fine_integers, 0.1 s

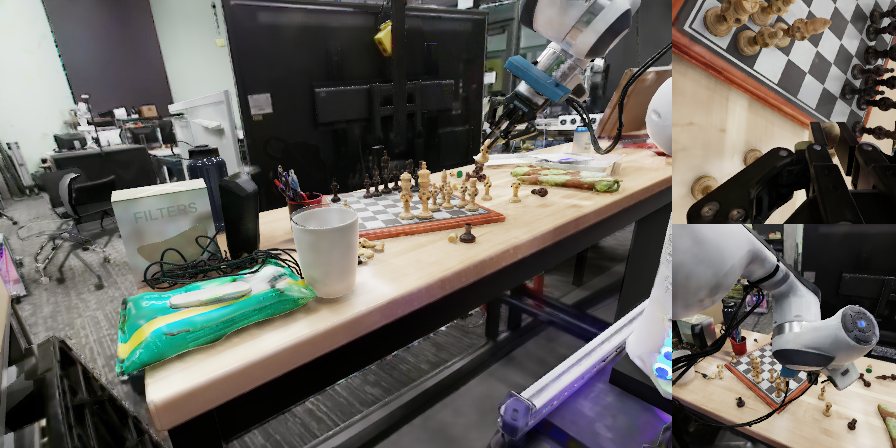R 440 -173 163, 54 31 -78, 80 10 59, 15. Camera -73 577 266, 82 -48 -32, -53 -85 -8
43953,-17275,16272,17403,21483,9022,1507

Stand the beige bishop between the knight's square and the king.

42051,-13417,17712,20058,20091,10377,0
